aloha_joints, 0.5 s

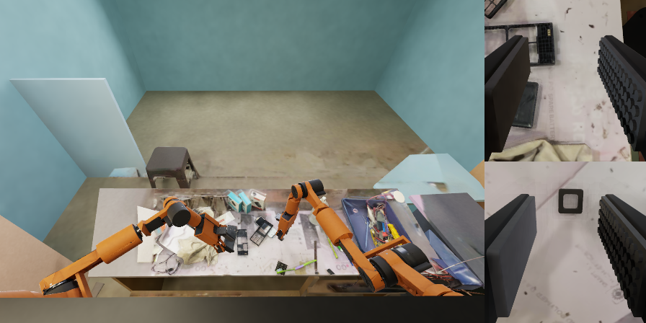R joints 138 -92 -114 -36 17 82 -33, 493 -185 47, 0 1 -100, 75 -67 -1, 32. L joints -106 -85 143 -87 -37 68 43, 413 46 129, -2 -52 -85, -100 3 0, 37. Torso joints 150. Base. Camera 54 1 956, 71 0 -71, 0 -100 0
[-1.853, -1.477, 2.500, -1.513, -0.650, 1.191, 0.749, 0.51, 2.412, -1.608, -1.990, -0.625, 0.297, 1.429, -0.568, 0.45, 0.150, 0.000, 0.000, 0.000]

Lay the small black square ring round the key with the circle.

[-1.853, -1.477, 2.500, -1.513, -0.650, 1.191, 0.749, 0.54, 2.412, -1.608, -1.990, -0.613, 0.297, 1.420, -0.568, 0.47, 0.150, 0.002, 0.003, 0.000]
